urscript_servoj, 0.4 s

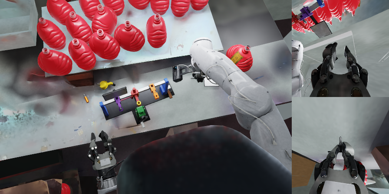R joints -11 -73 -23 -24 -32 -53 43, 527 -323 11, -4 -14 -99, 97 -24 0, 10. L joints 119 -76 -63 -116 -70 -37 -13, 334 162 235, 99 0 14, -5 94 35, 20. Camera 163 35 1042, 31 -8 -95, -26 -97 0
servoj([-0.1905, -1.2749, -0.4022, -0.4222, -0.5665, -0.9331, 0.7498]) # right
rq_move(234) # right
servoj([2.0853, -1.3236, -1.0989, -2.0240, -1.2247, -0.6431, -0.2243]) # left
rq_move(212) # left

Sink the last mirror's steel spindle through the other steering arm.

servoj([-0.0764, -1.0491, -0.3312, -0.8469, -0.3781, -0.7273, 0.9949]) # right
rq_move(255) # right
servoj([2.0262, -1.2809, -1.1084, -2.0125, -1.2005, -0.6404, -0.3484]) # left
rq_move(186) # left
